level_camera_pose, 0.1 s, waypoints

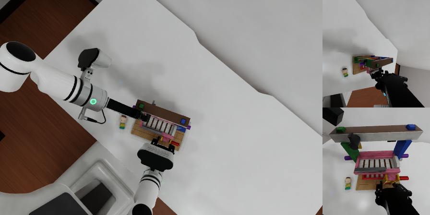R 11 788 -27, 20 83 52, 94 0 -35, 43. L -49 609 47, 66 71 -24, 67 -71 -24, 0. Camera 843, 0 99 13, 100 0 0
R503697243520583552594500465043 L488652262566571476567429476000

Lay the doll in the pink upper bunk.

R503697243520583553594500465042 L488652262566571476566429476000
